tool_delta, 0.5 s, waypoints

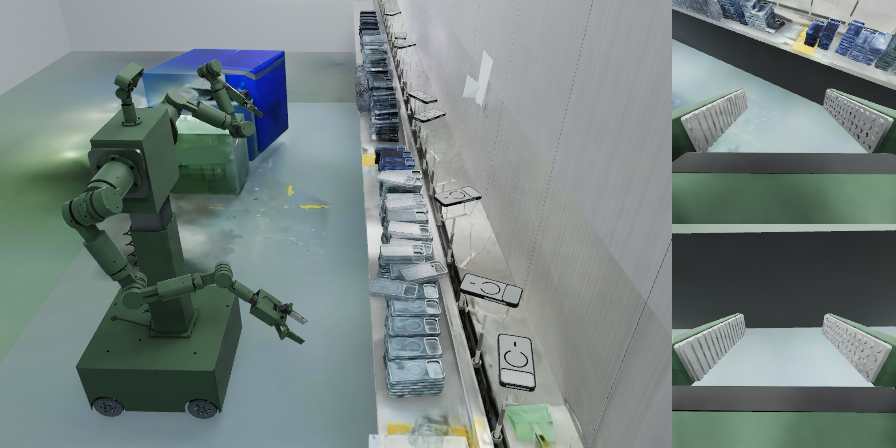R -109 1322 1370, 75 66 -2, -3 0 -100, 85. L -379 971 2532, 64 70 33, 45 0 -89, 85. Base. Head 0 28. Camera 1293, 0 54 84, 100 0 0

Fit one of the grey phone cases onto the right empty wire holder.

R500500500 L500500500 B515500485
